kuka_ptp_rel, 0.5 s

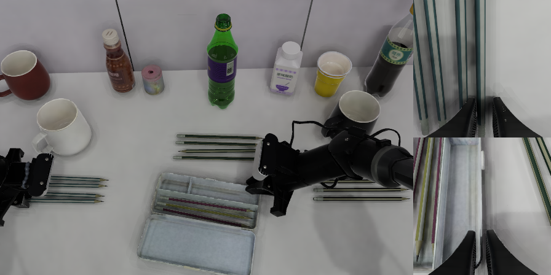R joints 14 110 -58 60 41 -112, 338 -81 29, 12 65 -75, 98 -19 -1, 8. L joints 12 101 -60 0 49 101, 320 368 14, 5 0 -100, -100 2 -5, 13. Camera 5 1 713, 55 1 -84, 0 -100 -1

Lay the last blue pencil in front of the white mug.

R: PTP_REL {A1 -1.73, A2 -2.96, A3 -0.08, A4 -3.36, A5 2.64, A6 2.97}
R: GRIP(12.3)
L: PTP_REL {A1 0.17, A2 -7.42, A3 -2.69, A4 -0.05, A5 10.16, A6 0.13}
L: GRIP(12.3)
